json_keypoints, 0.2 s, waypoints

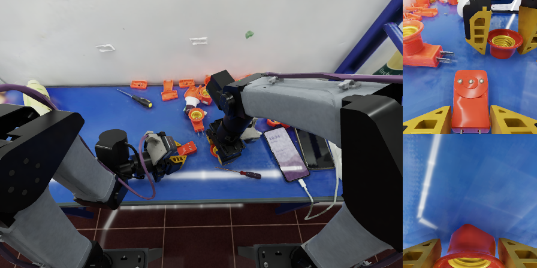R 275 -53 13, -8 19 -98, -91 -41 0, 44. L 273 54 14, 40 -85 -33, -91 -42 -2, 28. Camera 52 5 546, 46 -2 -89, -3 -100 1
{"right": {"points": [285.0, -76.3, 130.8, 304.1, -40.3, 13.5, 245.6, -66.7, 13.4]}, "left": {"points": [224.6, 156.6, 53.9, 251.2, 44.1, 13.6, 295.0, 64.6, 14.4]}}

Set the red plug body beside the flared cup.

{"right": {"points": [285.2, -78.2, 129.5, 296.4, -46.8, 12.0, 254.2, -65.7, 12.0]}, "left": {"points": [219.3, 157.9, 50.6, 250.5, 48.9, 8.0, 281.0, 62.9, 7.5]}}
